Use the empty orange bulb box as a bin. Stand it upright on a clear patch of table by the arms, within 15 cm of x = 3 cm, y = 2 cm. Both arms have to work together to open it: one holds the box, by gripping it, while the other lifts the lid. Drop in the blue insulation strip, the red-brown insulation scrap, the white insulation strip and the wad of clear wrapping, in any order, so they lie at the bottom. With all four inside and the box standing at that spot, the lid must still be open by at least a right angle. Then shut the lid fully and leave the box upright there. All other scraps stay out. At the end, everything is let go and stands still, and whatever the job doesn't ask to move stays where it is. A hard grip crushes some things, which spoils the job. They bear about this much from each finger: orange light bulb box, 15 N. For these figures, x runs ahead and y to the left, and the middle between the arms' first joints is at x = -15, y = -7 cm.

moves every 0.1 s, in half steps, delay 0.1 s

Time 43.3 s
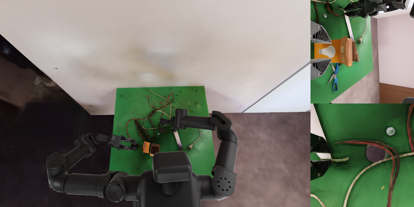C567 R539839339499600500508500600009e596728306 L467797298590541487486500401030e385716250

R499500499500500500494
hold
hold
hold
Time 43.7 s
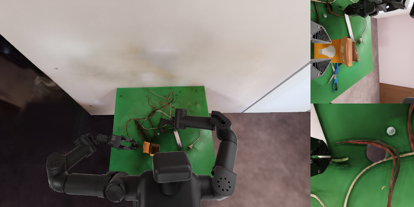C567 R539839339499600500508500600004e595728307 L467797298590541487486500401030e385716250

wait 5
R500496500
R500494500
R500492503
R501490504
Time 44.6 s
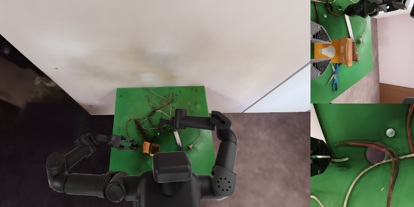C567 R538838339499600500508500600004e595728307 L467797298590541487486500401030e385716250

R503490503
R503492503
R503496503
hold
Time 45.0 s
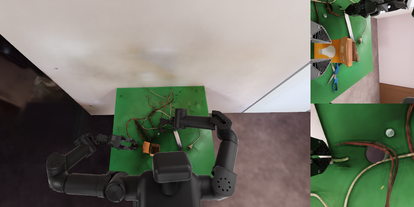C567 R539837339499600500508500600004e596727307 L467797298590541487486500401030e385716250

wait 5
R500484500
R499470499
R490436493500492503500
R482410484500486506500
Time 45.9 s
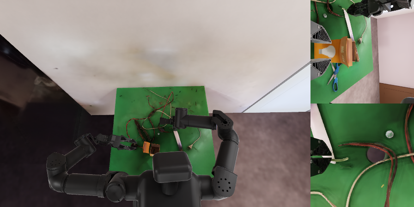C567 R538829337498600499505502600004e599721307 L467797298590541487486500401030e385716250

R461400465500468514500
R446404444497454520500
R445408434497448520500
R445408434500448520500
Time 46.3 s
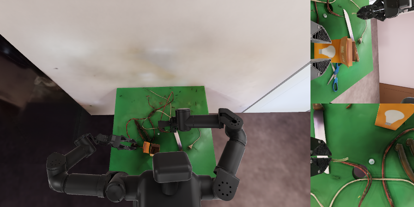C567 R527809325485599493473503596004e604710306 L467797298590541487486500401030e385716250

R442420431498450518500
R439432425497454517500
R434460419497462514500
R428482414497470511500e469516516
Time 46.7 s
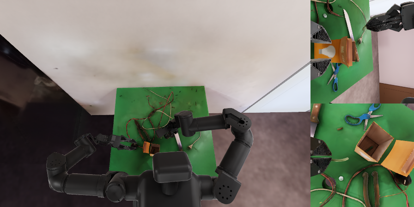C567 R516798312478596486448501585004e604704305 L467797298590541487486500401030e385716250

R432498418498476507500e457530522
R438506424497482506500
R457518450497488503500
R474528467497492503500
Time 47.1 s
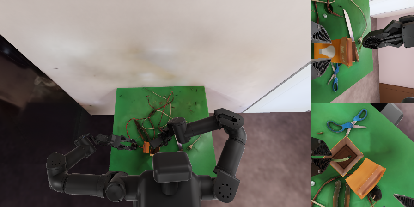C567 R504799297476595481437500577004e598708308 L467797298590541487486500401030e385716250

R488532487
R496530493
R499518499
R497508500
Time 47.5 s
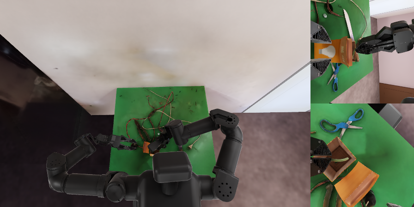C567 R503804296476595480436500577004e596710309 L467797298590541487486500401030e385716250

R496502501
hold
hold
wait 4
R500500500500500500520
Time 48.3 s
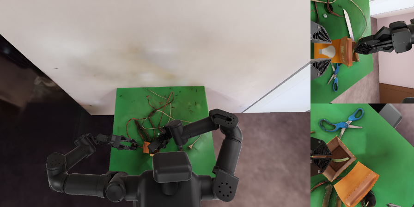C567 R503804296476595480436500577006e595711309 L467797298590541487486500401030e385716250

R500500500500500500520
R500500500500500500516
R500500500500500500506
R508484500
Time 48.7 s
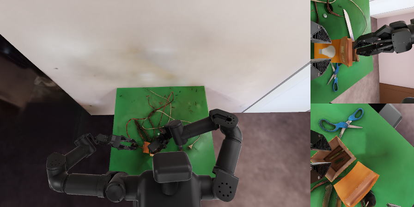C567 R503803296476595480436500577023e597710309 L467797298590541487486500401030e385716250

R518470499
R558470500
R592482501501498499500
R606522498513484485500
